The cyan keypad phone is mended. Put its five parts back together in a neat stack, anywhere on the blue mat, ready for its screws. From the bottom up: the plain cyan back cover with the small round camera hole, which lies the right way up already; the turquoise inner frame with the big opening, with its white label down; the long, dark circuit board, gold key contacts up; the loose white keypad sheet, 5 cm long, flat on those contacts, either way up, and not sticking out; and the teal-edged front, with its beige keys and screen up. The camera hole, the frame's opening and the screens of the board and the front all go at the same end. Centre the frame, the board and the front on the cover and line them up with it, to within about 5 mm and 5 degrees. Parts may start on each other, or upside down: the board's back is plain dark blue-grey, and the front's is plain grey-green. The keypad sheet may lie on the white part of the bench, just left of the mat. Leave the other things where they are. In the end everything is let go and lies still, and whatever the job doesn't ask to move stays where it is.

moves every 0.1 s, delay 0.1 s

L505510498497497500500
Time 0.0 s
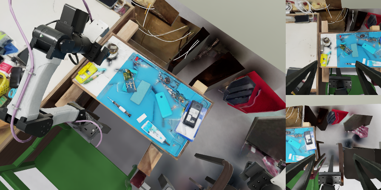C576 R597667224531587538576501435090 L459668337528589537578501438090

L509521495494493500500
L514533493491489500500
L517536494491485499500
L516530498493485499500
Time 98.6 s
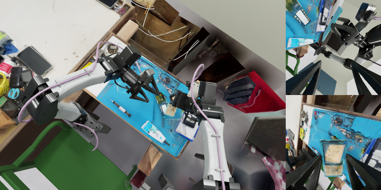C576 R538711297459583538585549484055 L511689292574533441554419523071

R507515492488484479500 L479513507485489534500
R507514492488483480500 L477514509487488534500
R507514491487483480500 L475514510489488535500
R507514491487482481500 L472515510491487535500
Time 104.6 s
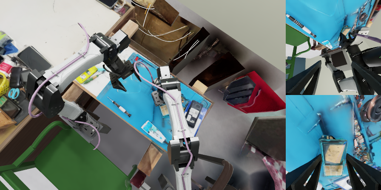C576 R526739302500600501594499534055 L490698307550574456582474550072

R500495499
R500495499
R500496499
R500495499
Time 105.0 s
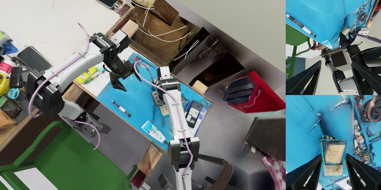C576 R526739302500600502594499534055 L490698307550574456582474550072

R500495499
R500495499
R500495499
R500496499
R499496499
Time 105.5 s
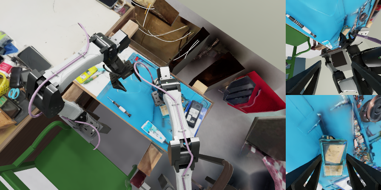C576 R526739302500600503594499534055 L490698307550574456582474550072

R499496499
R499496499
R500496499
R500496499
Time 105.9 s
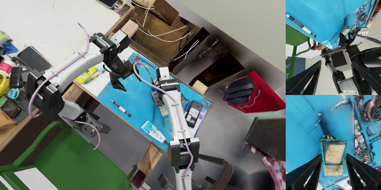C576 R525739302501600503594498533055 L490698307550574456582474550072

R501496500
R501496501
R501497501
R501497501
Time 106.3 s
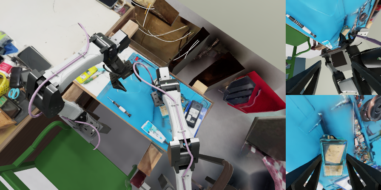C576 R525738301501600503594498533055 L490698307550574456582474550072

R500498501
R500498500
R501498500
R501498500
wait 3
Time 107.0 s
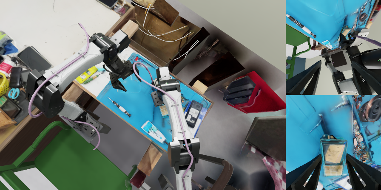C576 R525738301501600503594498533055 L490698307550575456582474550072

hold
R500501500500500500515
R500501500500500500516
R500501500500500500510
hold
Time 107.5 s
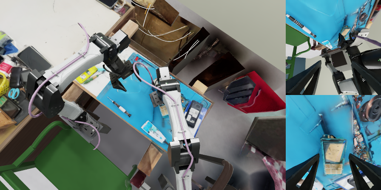C576 R525738301501600503594498533070 L490698307550575456582474550072

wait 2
R500494500
R500488500
R503479500
R506472500
R519473496
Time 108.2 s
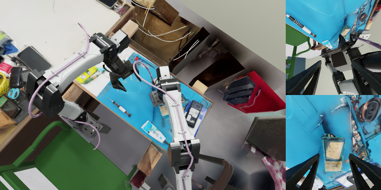C576 R525734302501600504594498533070 L490698307550575456582474550072

R531476492
R537480491
R539486491
R532493489497498500500
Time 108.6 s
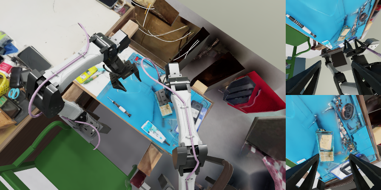C576 R534725301501600506595497532070 L490698307550575456582474550072

R525498490496497500500
R520499491497497500500
R516499493497497500500
R514498494
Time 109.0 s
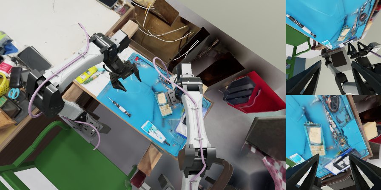C576 R543723299501600505595497532070 L490698307550575456582474550072

R512498495
R511497496
R510497497
R510496497
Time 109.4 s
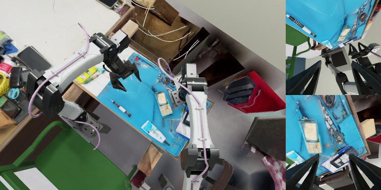C576 R546723298501600503594498533070 L490698307550575456582474550072

R510496497
R507497497
R505499497
R502501498
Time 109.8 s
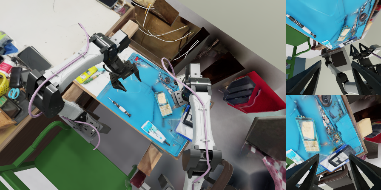C576 R549721298501600504594498533070 L490698307550575456582474550072

R501501498
R501501498
R501501498
hold
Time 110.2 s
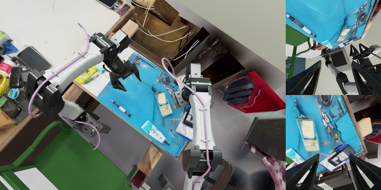C576 R549721298501600503594498534070 L490698307550575456582474550072

hold
hold
hold
hold
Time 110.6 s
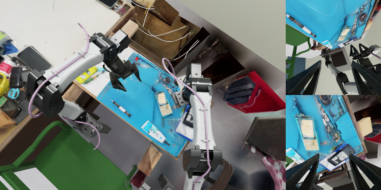C576 R549721297501600503594498534070 L490698307550575456582474550072

hold
hold
hold
hold
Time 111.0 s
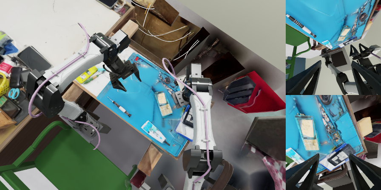C576 R549721297501600503594498534070 L490698307550575456582474550072

hold
hold
hold
hold
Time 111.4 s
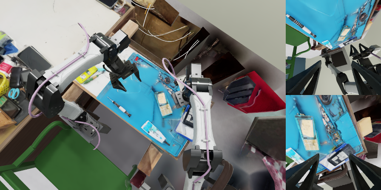C576 R549721297501600503594498534070 L490698307550575456582474550072

hold
hold
hold
hold
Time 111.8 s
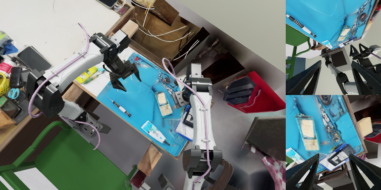C576 R549721297501600503594498534070 L490698307550575456582474550072

done
